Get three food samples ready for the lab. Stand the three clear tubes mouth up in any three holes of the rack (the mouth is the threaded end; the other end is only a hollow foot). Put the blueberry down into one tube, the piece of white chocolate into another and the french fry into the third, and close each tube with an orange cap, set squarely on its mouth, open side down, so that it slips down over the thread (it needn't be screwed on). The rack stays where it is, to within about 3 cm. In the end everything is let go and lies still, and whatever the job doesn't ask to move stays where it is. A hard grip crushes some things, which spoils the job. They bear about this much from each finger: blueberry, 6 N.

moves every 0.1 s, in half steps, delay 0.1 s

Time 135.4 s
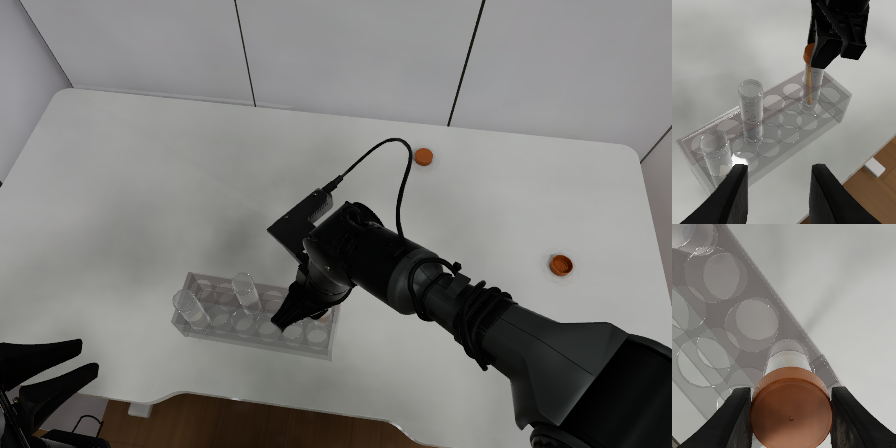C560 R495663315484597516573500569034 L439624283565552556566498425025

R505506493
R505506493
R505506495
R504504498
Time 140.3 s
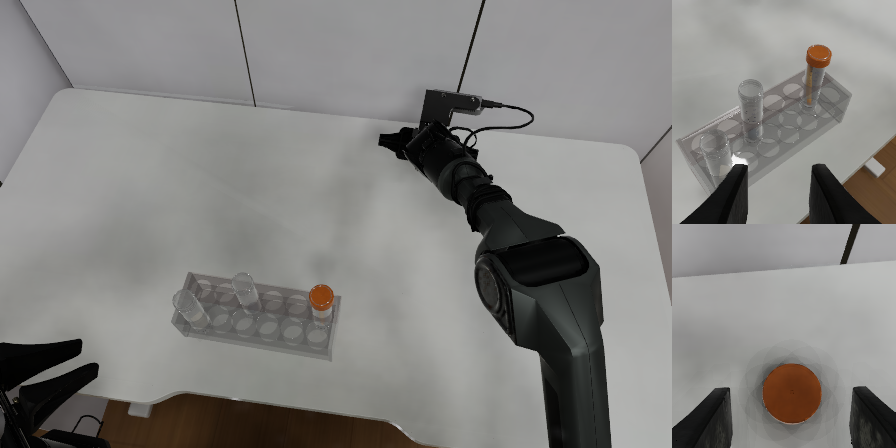C560 R542681394514574565597501478051 L439624283565552556566498425025

R506550517
R506538513
R503526510
R503512506
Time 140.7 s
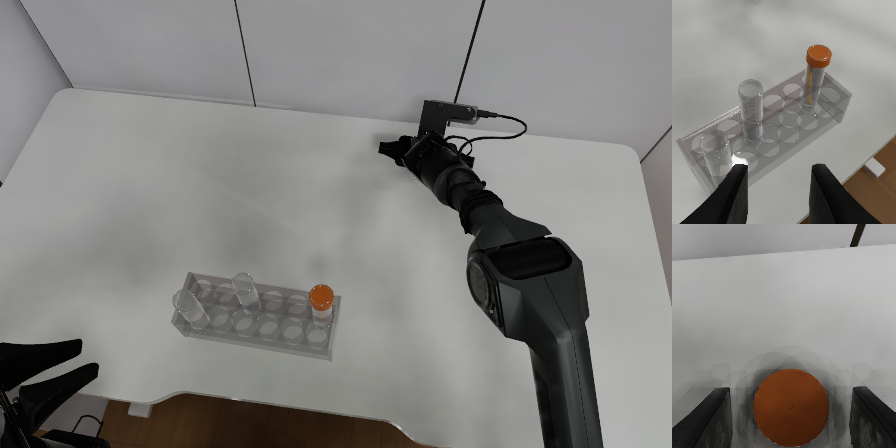C560 R543689396515575565597500477051 L439624283565552556566498425025

R502502504
hold
hold
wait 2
R500500500500502500476
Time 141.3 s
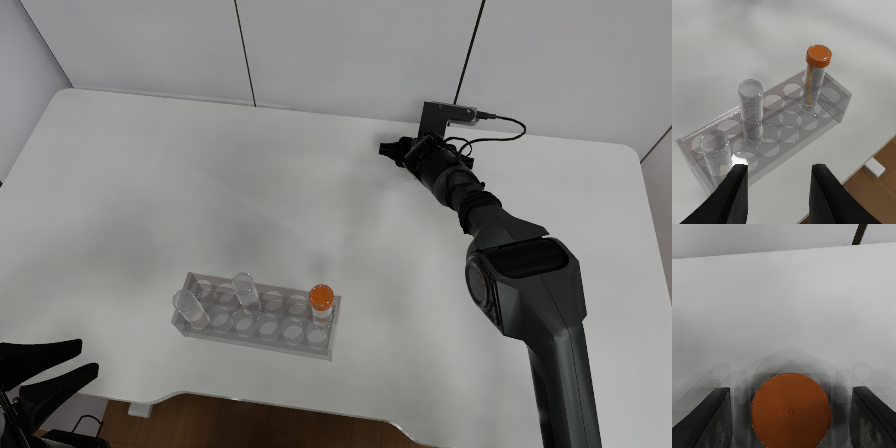C560 R543689397515575565597501477051 L439624283565552556566498425025

R500500500500502500476
R500500500500502500488
R500502498498500500495
R500502498498500500495
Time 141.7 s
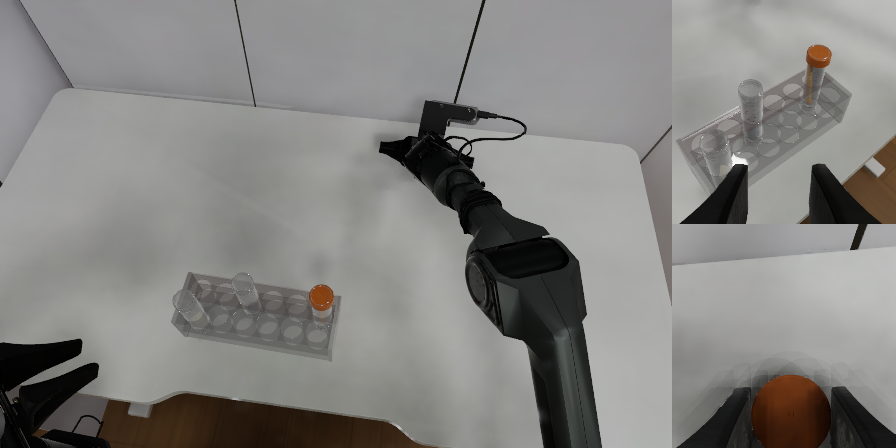C560 R543689397515574565597501477034 L439624283565552556566498425025

R500502498498500500495
R500504496498500500505
R500504496
R500502498
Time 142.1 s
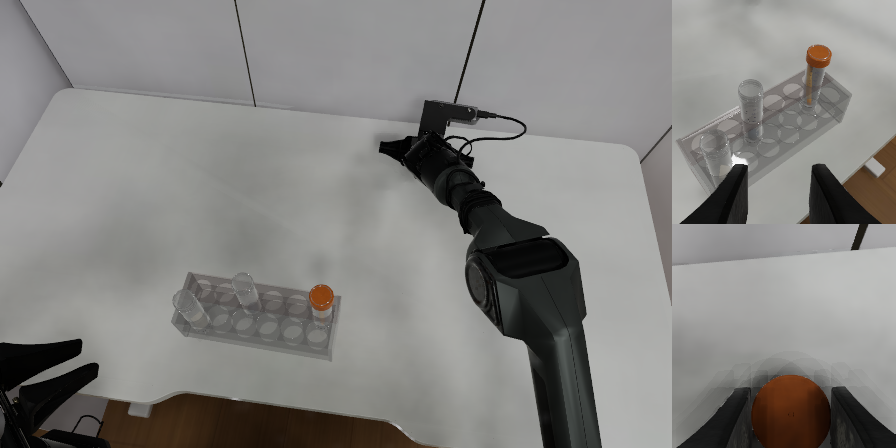C560 R543689397515574565597501477034 L439624283565552556566498425025

R500502498
hold
hold
hold
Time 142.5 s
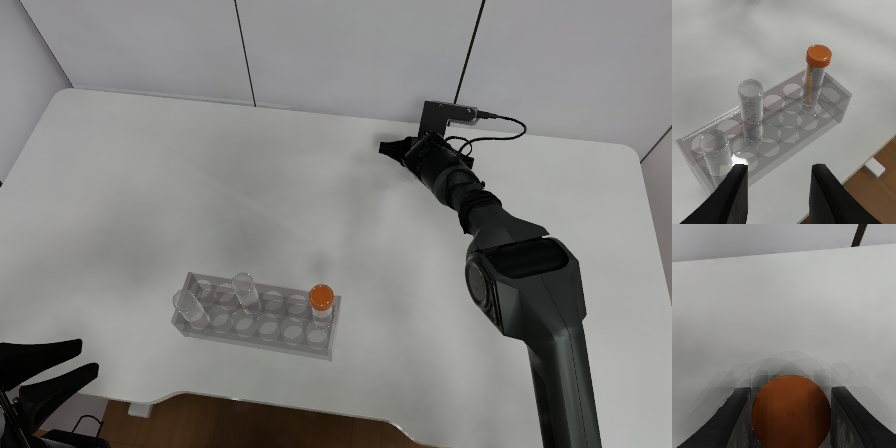C560 R543689397515575565597501477034 L439624283565552556566498425025

R502490500
R502478500
R485458494500498500500
R471436489498494498500
R429424476498484498500
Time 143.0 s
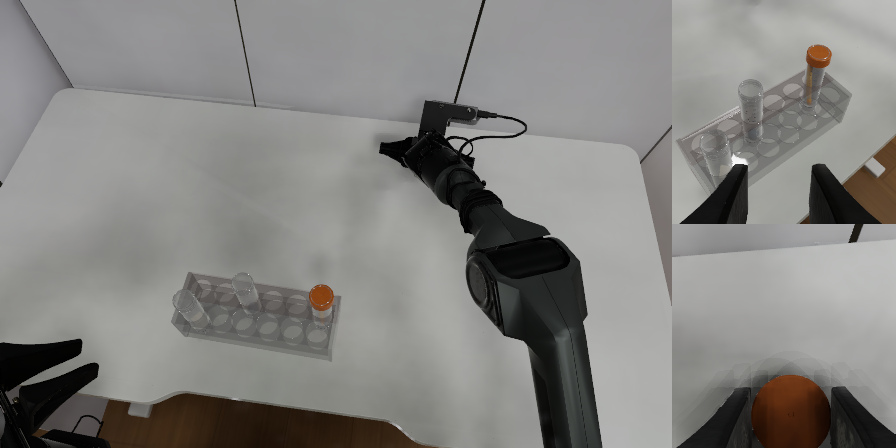C560 R543687396515576563597500477034 L439624283565552556566498425025

R385422463496472496500
R351428449494462497500
R339438435492458497500
R342442424492458497500
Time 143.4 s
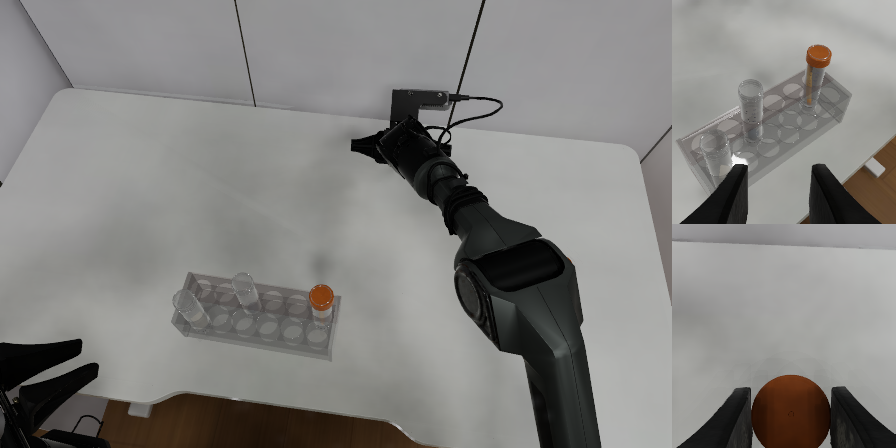C560 R522676389505579561600497495034 L439624283565552556566498425025

R347444417492458497500
R354444407492456497500
R359446400491456495500
R366446391492454497500
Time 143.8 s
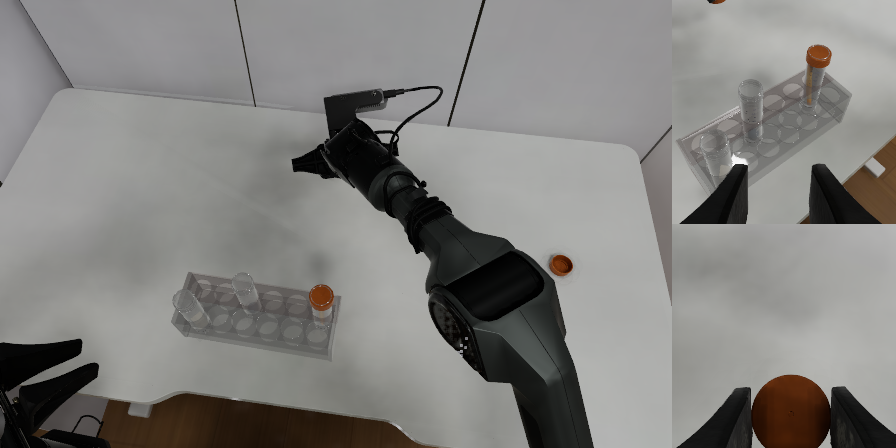C560 R497668375492582557598496520034 L439624283565552556566498425025

R370446387492454497500
R377446380492452497500
R382448373492452497500
R389448366492450497500
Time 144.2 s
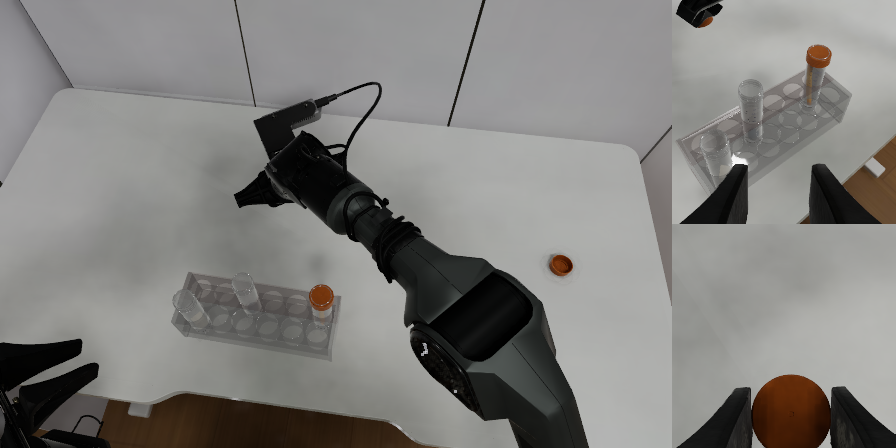C560 R476661356479585548589496546034 L439624283565552556566498425025

R397452359492450497500
R408458350490448497500
R417462345489448495500
R437482346487450491500
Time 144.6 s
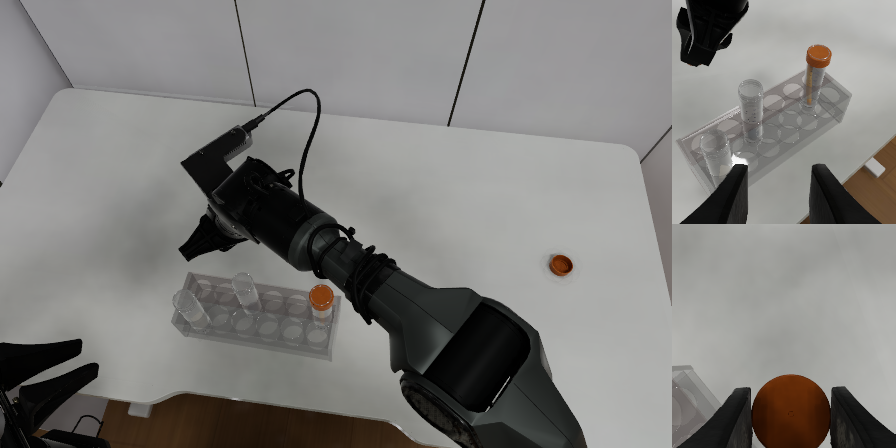C560 R459654333469588535572498570034 L439624283565552556566498425025

R454498348485454490500
R476514380486464488500
R491518410489474489500
R500508452493486495500
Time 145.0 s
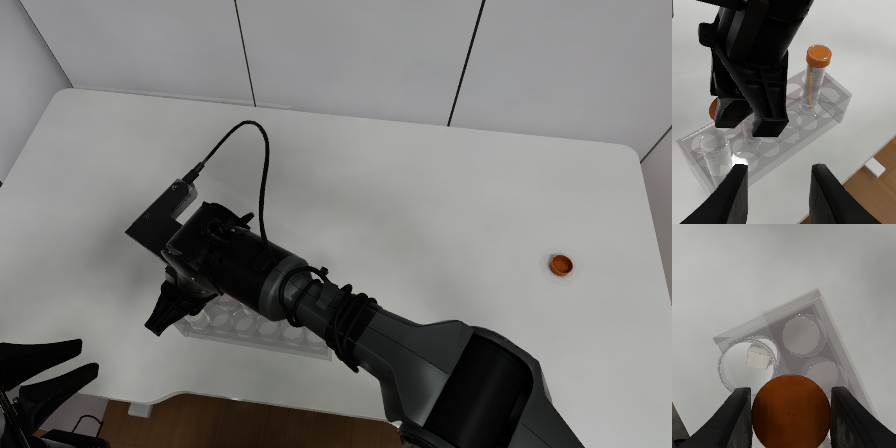C560 R453656312469593520554500584034 L439624283565552556566498425025

R501498478
R501492492
R499490494
R500490496
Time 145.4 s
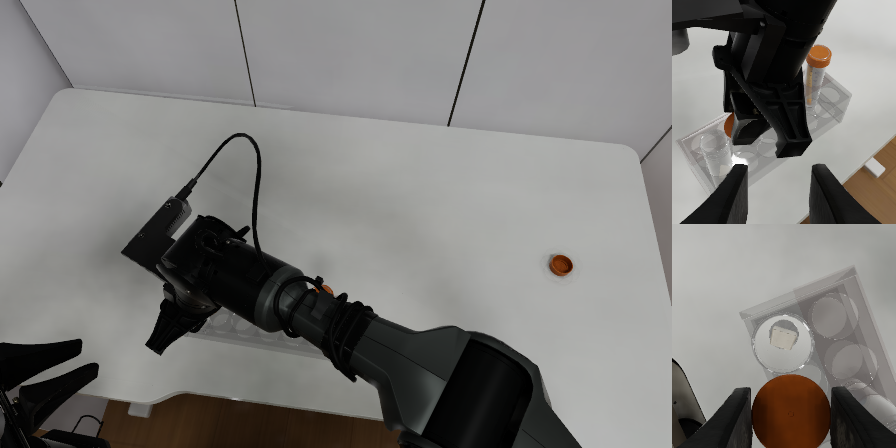C560 R454657310469593518552501585034 L439624283565552556566498425025

R500490496
R500490496
R500494496
R500498496
hold
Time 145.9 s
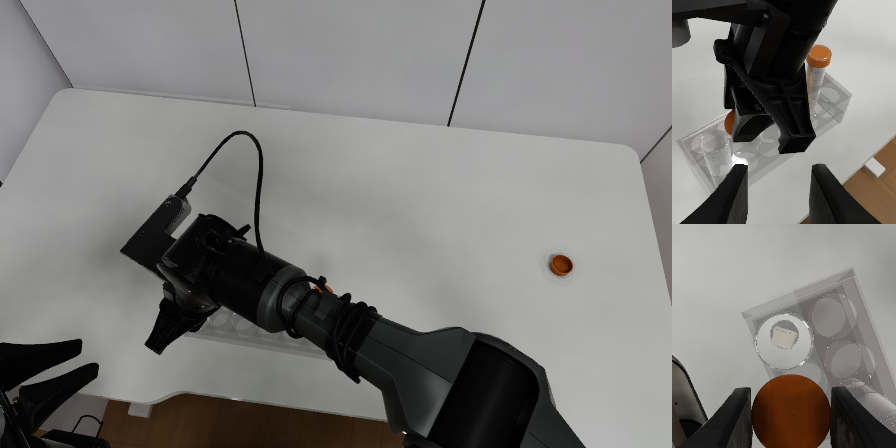C560 R454656310469593518552501586034 L439624283565552556566498425025

hold
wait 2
R489498505
R479498513
R464498520
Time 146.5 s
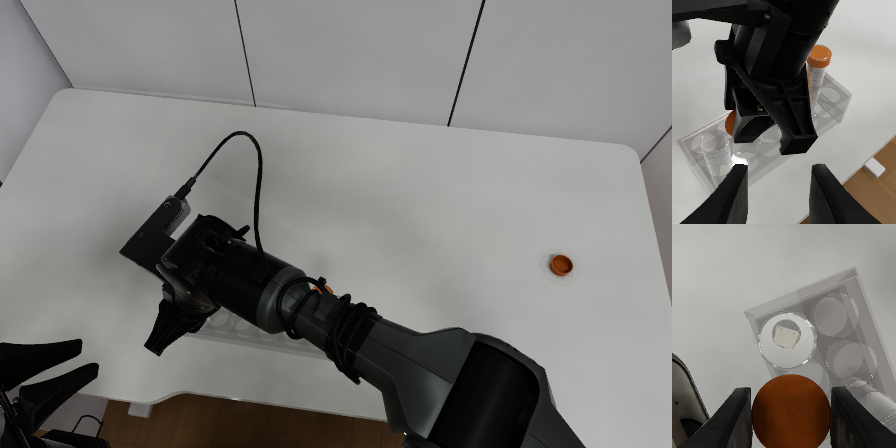C560 R453655310468593519552501586034 L439624283565552556566498425025

R455504526
R453510528
R455510526
R464512520
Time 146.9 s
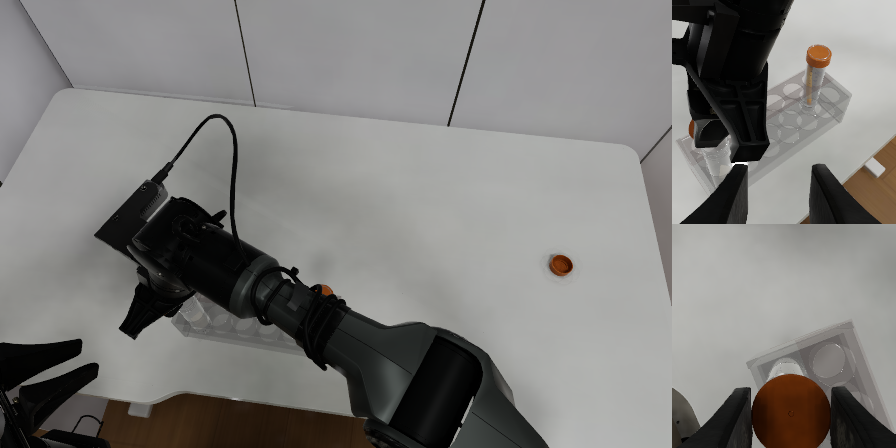C560 R444654315467592519552501586034 L439624283565552556566498425025

R473512513502500500500
R485512508
R493510505
R498510502
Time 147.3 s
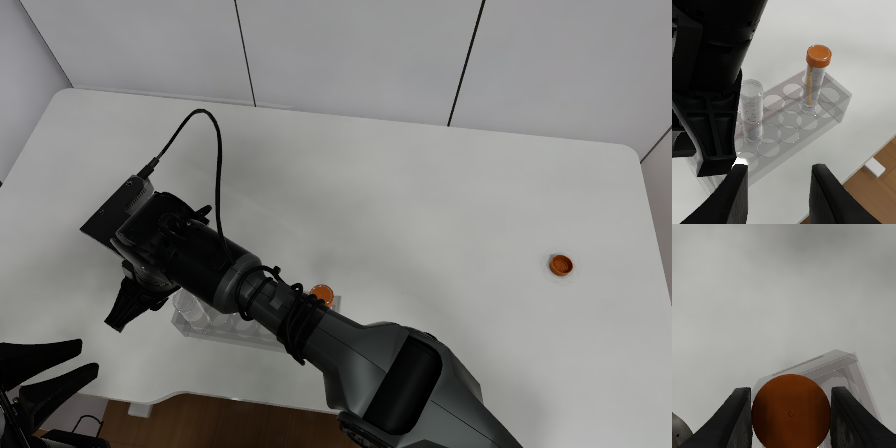C560 R441655316466592520551501586034 L439624283565552556566498425025

R500510504
R500510504
R500508502
R500506502
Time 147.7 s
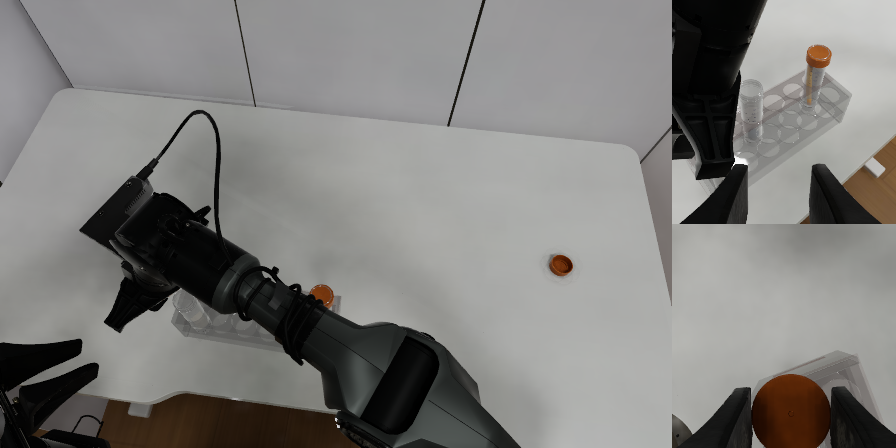C560 R441656316466592519551501586034 L439624283565552556566498425025

hold
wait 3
R504502500
R506504497
R511508495498502498500
